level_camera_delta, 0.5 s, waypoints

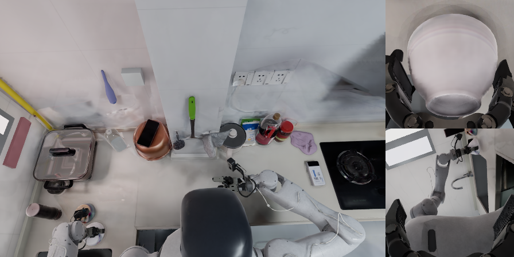R 86 1026 228, -98 21 0, 20 95 -26, 120. L -547 1273 33, 0 100 1, 97 -1 25, 106. Camera 1307, -1 89 46, 100 1 0

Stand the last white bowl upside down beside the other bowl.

R500500500500500500501 L498511499500500500459
